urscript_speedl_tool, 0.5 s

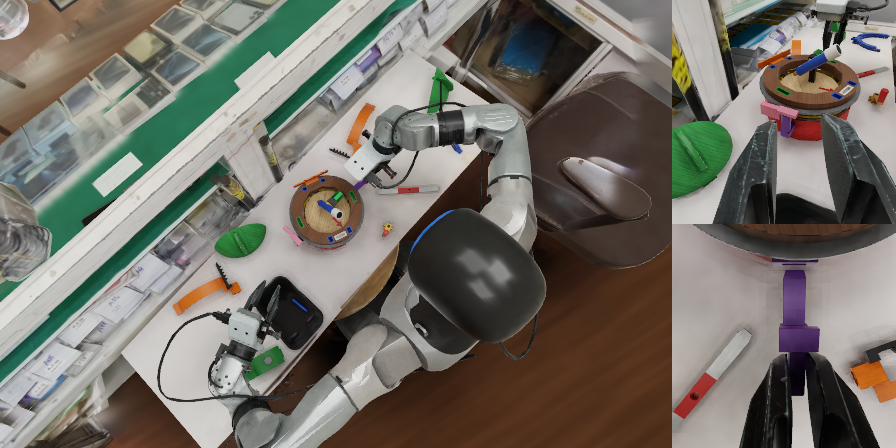R 75 859 333, -19 97 -18, -69 0 72, 7. L -124 762 66, 35 17 92, 93 -1 -36, 22. Camera 919, 0 97 24, 100 0 0

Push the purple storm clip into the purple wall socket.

speedl(in_tool([0.006, -0.002, 0.001, 0.00, 0.00, 0.00]), a=5) # right
rq_move(255) # right
speedl(in_tool([0.000, 0.000, 0.000, 0.00, 0.00, 0.00]), a=5) # left
rq_move(191) # left
